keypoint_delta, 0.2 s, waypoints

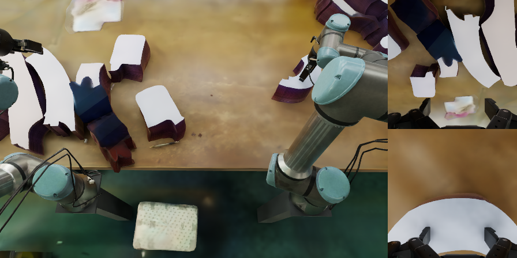R 510 995 727, 0 100 1, -65 1 -76, 88. L -539 647 572, 1 86 51, -100 0 4, 88. Camera 1095, -1 91 41, 100 1 0

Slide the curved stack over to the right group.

R524501497498501494503500501
